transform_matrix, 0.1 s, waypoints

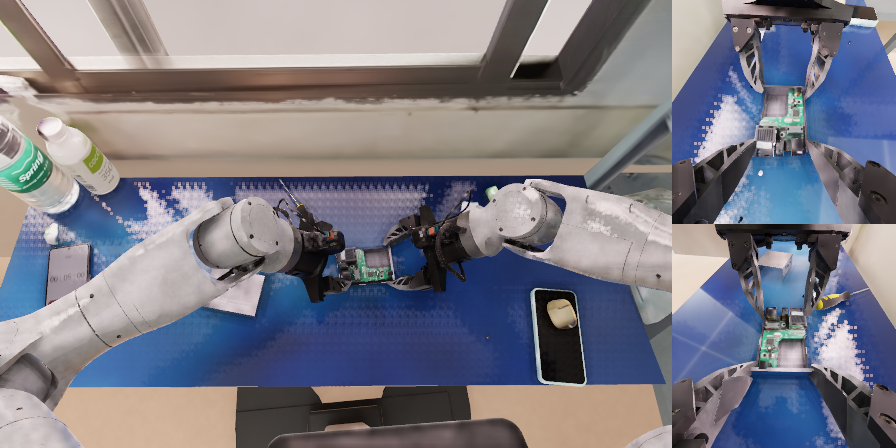R 328 -92 18, -1 71 -70, 100 2 1, 68. L 325 -1 29, 4 -58 -82, -100 -7 0, 59. Camera 99 26 794, 37 -2 -93, -6 -100 0
right matrix: -0.021 1.000 -0.010 0.328 0.704 0.022 0.710 -0.092 0.710 0.007 -0.704 0.018; gripper: 0.068
left matrix: 0.052 -0.998 0.040 0.325 -0.815 -0.066 -0.576 -0.001 0.578 -0.003 -0.816 0.029; gripper: 0.059

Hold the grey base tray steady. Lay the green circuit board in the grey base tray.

right matrix: -0.010 1.000 -0.010 0.328 0.704 0.014 0.710 -0.092 0.710 0.000 -0.704 0.018; gripper: 0.055
left matrix: 0.053 -0.998 0.038 0.323 -0.817 -0.065 -0.572 -0.001 0.574 -0.001 -0.819 0.021; gripper: 0.044
